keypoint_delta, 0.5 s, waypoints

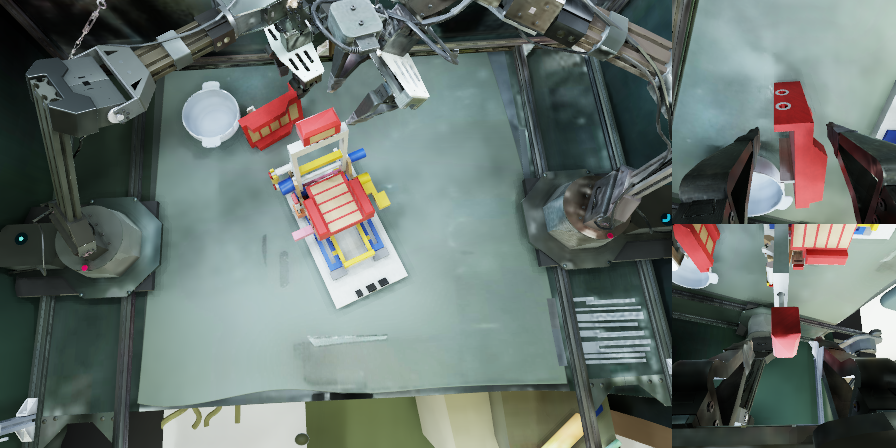R 6 536 317, -62 73 -29, 44 1 -90, 49. L -91 746 488, -2 100 -1, 54 0 -84, 55. Camera 861, -1 97 26, 100 1 0

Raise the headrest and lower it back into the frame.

R490502499495498500500496492 L498490500507500499502500507
